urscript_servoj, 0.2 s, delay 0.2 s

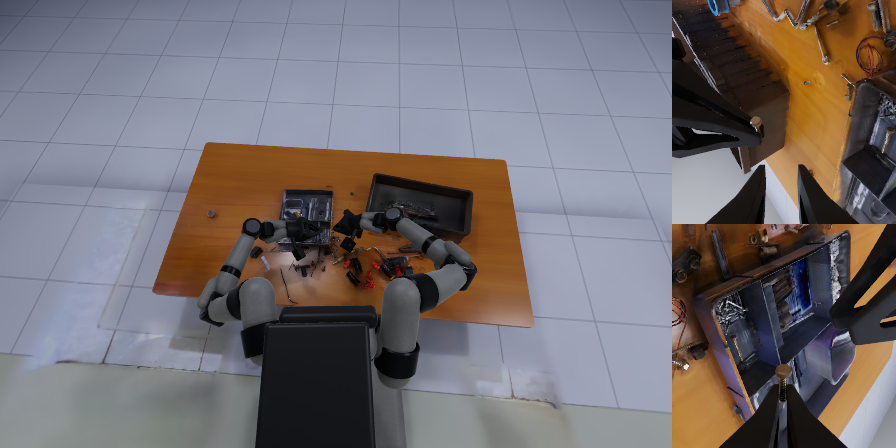R joints -40 42 -55 -91 -46 -37 -21, 455 -5 117, 17 73 -66, 21 63 75, 4. L joints -11 40 -15 -104 -73 -63 -11, 440 59 125, 20 -84 -50, 8 52 -85, 17. Camera -160 -28 1261, 48 2 -87, -1 -100 -2
servoj([-0.7055, 0.7281, -0.9613, -1.5897, -0.7965, -0.6424, -0.3725]) # right
rq_move(244) # right
servoj([-0.1850, 0.6924, -0.2705, -1.8161, -1.2714, -1.0971, -0.1923]) # left
rq_move(207) # left

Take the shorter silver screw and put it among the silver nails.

servoj([-0.6954, 0.6892, -0.9228, -1.5244, -0.8583, -0.7165, -0.3084]) # right
rq_move(255) # right
servoj([-0.1883, 0.6688, -0.2857, -1.8170, -1.2633, -1.0855, -0.2084]) # left
rq_move(199) # left
